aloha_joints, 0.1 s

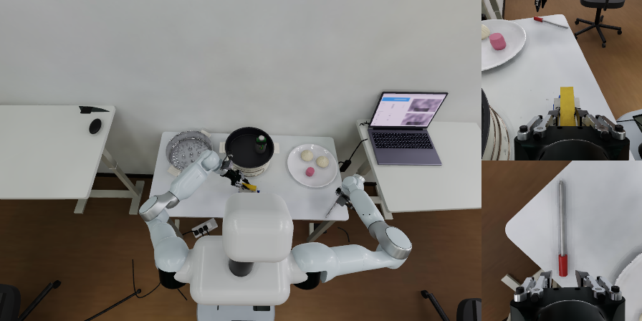R joints -13 15 -42 78 -46 30 -47, 447 -587 66, 22 -20 -96, 67 75 0, 39. L joints 13 -64 28 -74 -10 15 72, 474 -49 145, -17 -68 -72, -97 24 0, 22. Camera -128 10 1465, 50 -1 -86, 0 -100 1
[0.218, -1.109, 0.484, -1.296, -0.167, 0.263, 1.248, 0.26, -0.229, 0.264, -0.737, 1.365, -0.794, 0.518, -0.820, 0.47]

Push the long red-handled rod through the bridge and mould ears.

[0.215, -1.124, 0.502, -1.289, -0.161, 0.258, 1.239, 0.00, -0.229, 0.264, -0.737, 1.365, -0.794, 0.518, -0.820, 0.48]
